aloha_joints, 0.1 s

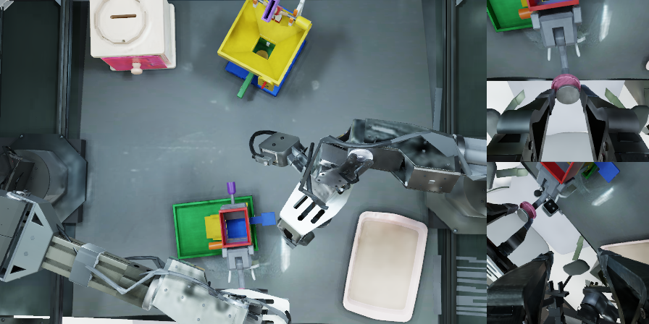R joints -9 -3 11 38 73 29, -75 -78 243, -55 26 -79, 52 -63 -57, 44. L joints -20 25 -23 -11 83 70, -206 15 187, -22 -2 -98, -1 -100 2, 28. Camera 6 -4 876, 5 3 -100, 1 -100 -3
[-0.349, 0.431, -0.402, -0.195, 1.445, 1.219, 0.48, -0.158, -0.052, 0.197, 0.660, 1.266, 0.503, 0.74]

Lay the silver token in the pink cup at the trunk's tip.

[-0.349, 0.427, -0.385, -0.196, 1.434, 1.224, 0.00, -0.158, -0.049, 0.192, 0.660, 1.269, 0.500, 0.74]
